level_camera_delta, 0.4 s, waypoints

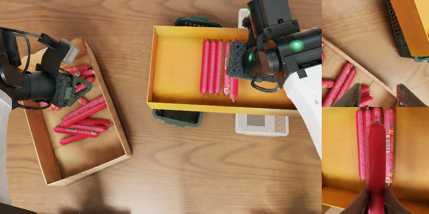R 106 662 235, -26 93 25, 95 29 -9, 16. L -240 671 206, 53 81 25, 80 -37 -47, 36. Camera 875, -9 97 22, 100 9 0

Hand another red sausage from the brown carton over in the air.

R553497501507499478495 L437521518510521525501
